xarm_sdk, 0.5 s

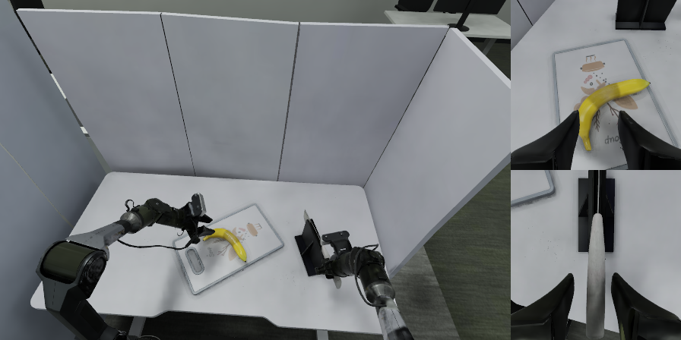R 246 -289 140, 31 10 -95, 31 -95 0, 39. L 352 108 138, 27 -64 -72, -93 -37 -2, 41. Camera -96 -65 929, 67 4 -74, 8 -100 2
right.set_servo_cartesian([246.5, -288.9, 139.7, -179.7, -19.0, 17.9])
right.set_gripper_position(330)
left.set_servo_cartesian([351.8, 107.8, 138.0, -178.4, -43.6, -69.5])
left.set_gripper_position(350)

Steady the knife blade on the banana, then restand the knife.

right.set_servo_cartesian([252.5, -289.6, 135.8, -180.6, -19.3, 18.1])
right.set_gripper_position(0)
left.set_servo_cartesian([351.7, 107.7, 137.9, -178.3, -43.5, -69.6])
left.set_gripper_position(342)
